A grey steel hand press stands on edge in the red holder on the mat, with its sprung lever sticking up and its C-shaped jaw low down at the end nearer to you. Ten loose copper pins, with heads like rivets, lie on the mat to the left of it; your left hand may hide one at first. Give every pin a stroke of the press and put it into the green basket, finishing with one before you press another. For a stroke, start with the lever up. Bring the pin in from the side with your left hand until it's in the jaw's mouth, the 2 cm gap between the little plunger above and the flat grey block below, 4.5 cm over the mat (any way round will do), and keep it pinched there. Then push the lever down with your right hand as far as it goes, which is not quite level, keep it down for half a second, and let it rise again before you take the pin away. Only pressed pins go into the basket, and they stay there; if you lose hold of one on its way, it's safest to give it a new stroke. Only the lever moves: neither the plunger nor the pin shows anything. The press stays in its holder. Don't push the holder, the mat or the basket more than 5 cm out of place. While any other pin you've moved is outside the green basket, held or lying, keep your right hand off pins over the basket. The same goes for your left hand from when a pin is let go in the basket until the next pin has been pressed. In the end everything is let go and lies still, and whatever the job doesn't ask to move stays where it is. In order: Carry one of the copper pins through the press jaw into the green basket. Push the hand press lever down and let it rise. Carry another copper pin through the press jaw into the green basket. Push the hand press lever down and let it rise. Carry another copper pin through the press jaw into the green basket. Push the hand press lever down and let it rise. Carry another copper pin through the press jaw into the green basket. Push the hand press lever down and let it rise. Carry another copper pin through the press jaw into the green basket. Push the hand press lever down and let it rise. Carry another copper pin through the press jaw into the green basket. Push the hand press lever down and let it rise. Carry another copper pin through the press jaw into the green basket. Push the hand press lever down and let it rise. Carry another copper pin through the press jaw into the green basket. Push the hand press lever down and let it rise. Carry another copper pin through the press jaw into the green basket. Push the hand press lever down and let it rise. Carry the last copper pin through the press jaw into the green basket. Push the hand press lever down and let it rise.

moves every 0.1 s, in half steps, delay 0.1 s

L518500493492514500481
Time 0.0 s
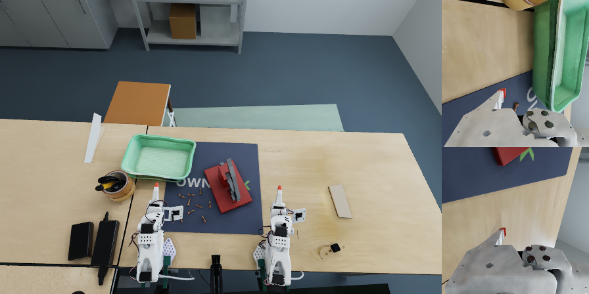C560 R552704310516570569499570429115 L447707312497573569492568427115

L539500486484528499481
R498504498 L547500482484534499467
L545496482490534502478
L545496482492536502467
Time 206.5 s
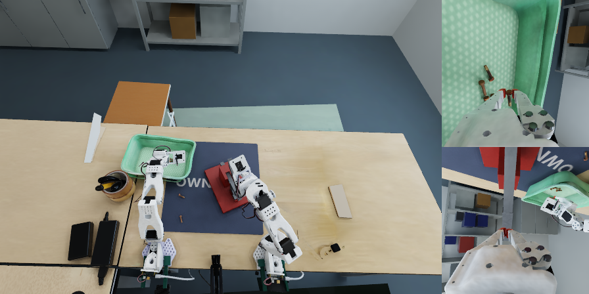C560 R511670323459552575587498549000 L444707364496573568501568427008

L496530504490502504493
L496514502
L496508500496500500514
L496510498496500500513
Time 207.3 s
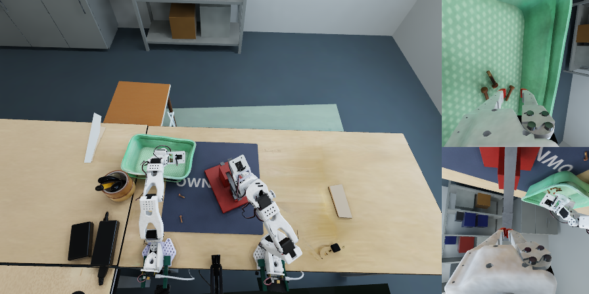C560 R511670323459552575587498549000 L444711365496577564499564423019

hold
L500478496
L500458492502500500500
L500454494506500500500
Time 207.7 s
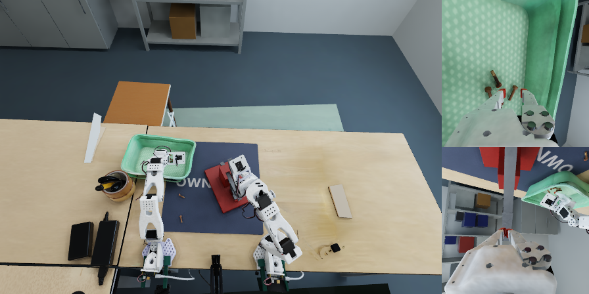C560 R511670323459552575587498549000 L444711364496579561499561421019

L500456494506500500500
L500468492
L500468494
L500472494
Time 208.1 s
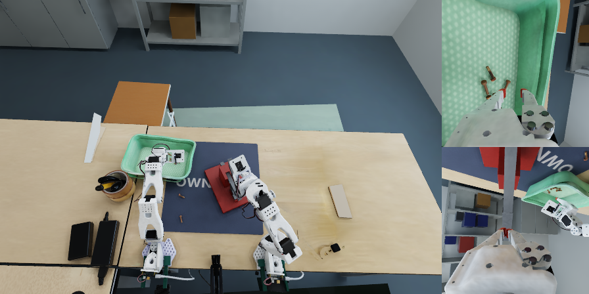C560 R511670323459552575587498549000 L444705363496578562499562422019

L500472496
L502476498
L502476496
L502474496
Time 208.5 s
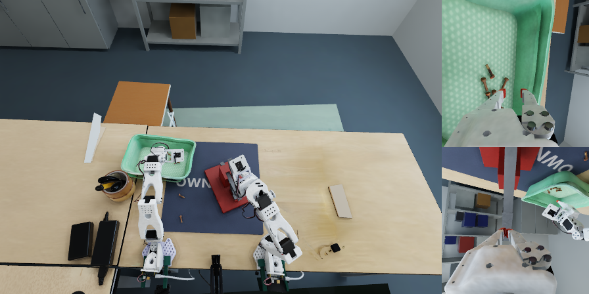C560 R511670323459552575587498549000 L444702362496578562499562422019

L502478498
L502486500
L502488500
L500490500
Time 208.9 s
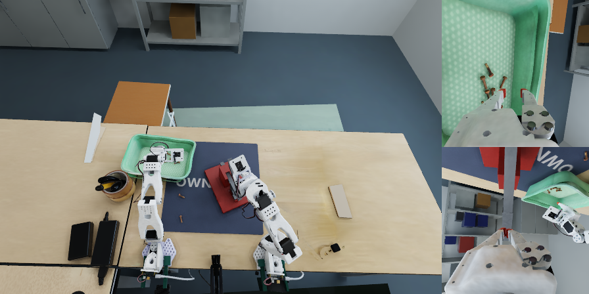C560 R511670323459552575587498549000 L444700361496578562499562422019

L500490500
L500490500
L500494500
hold
hold
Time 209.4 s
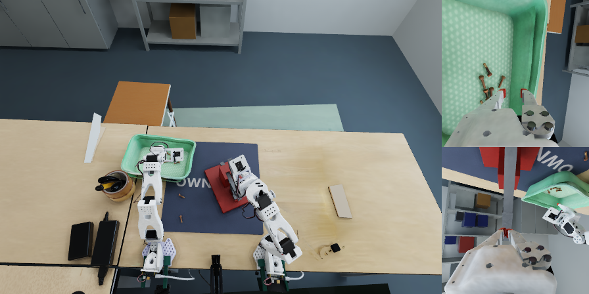C560 R511670323459552575587498549000 L444699361496577563499563423019

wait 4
L515484479500504500500
L528470455498508500500
L533472441496510500500
L533482437494512500500
L527486447494510500500
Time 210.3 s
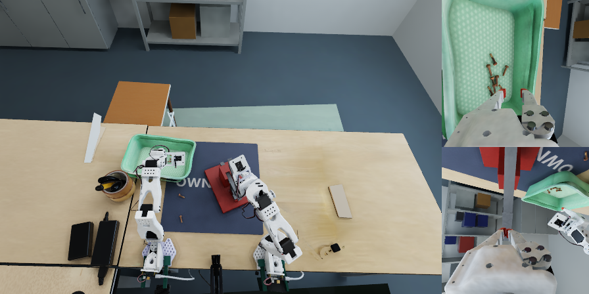C560 R511670323459552575587498549000 L447692353498577564496564423019

L529498445490512502500
L531506437486516503500
L533508431484518503500
L520506459490510502500
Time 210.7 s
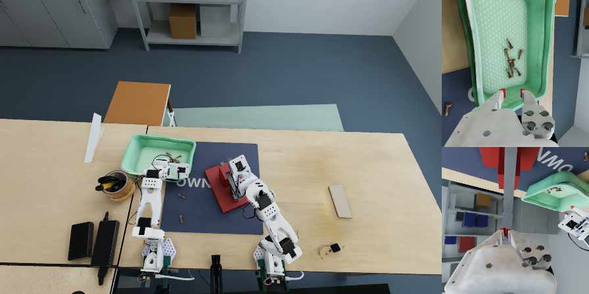C560 R511670323459552575587498549000 L453690341503581559488558420019

L520520463486512503500
L524534449480518505500
L520526461486514503500
L513526473486510503500
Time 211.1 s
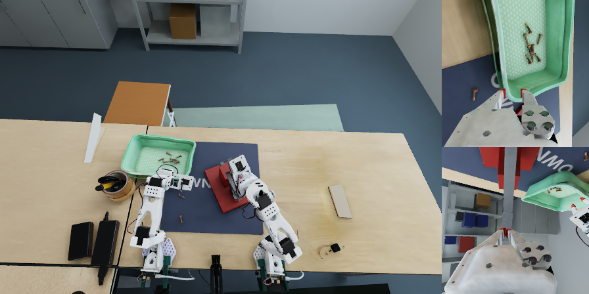C560 R511670323459552575587498549000 L457693333506586551480551416019

L513534471480514505500
L513542471476514507500
L513542477476512507500
L511542478474512507500
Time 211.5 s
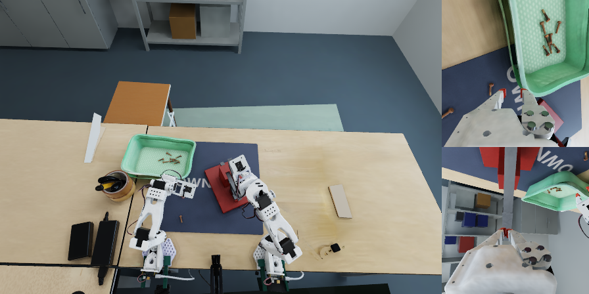C560 R511670323459552575587498549000 L460699327507592540472540413019

L509544478474512509500
L507540482476510509500
L507536484476510509500
L507532486476510509500
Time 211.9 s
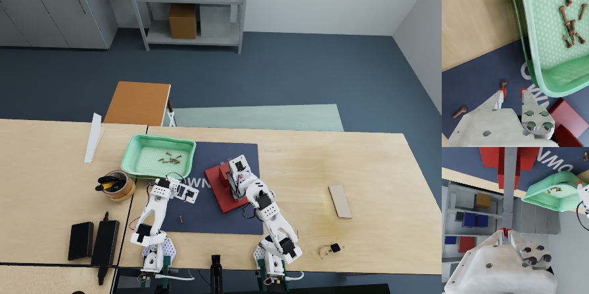C560 R511670323459552575587498549000 L461706324505597525464525410019

L507532488476508509500
L504532494476508507500
L502530496476506507500
L502528498486504505500
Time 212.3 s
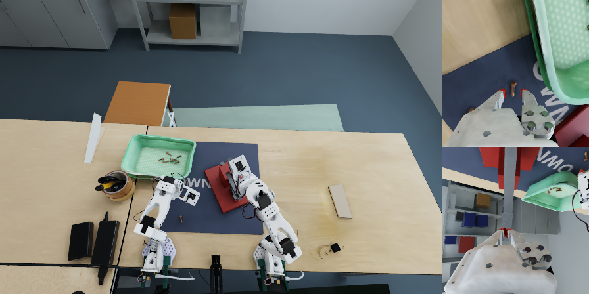C560 R511670323459552575587498549000 L462712322501600508459508409019

L504526500494504502500
L504522500
L502520496494502502500
L500518496494502502500
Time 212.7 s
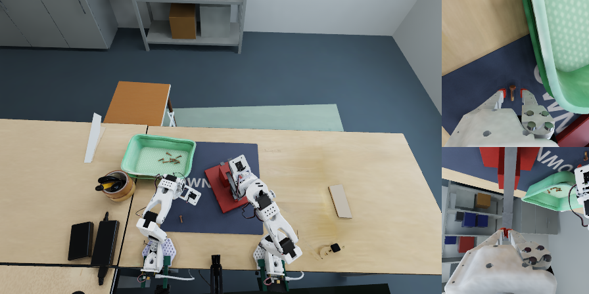C560 R511670323459552575587498549000 L462715322500600506458505410019

L500520496
L500522496
L502520496
L500514496
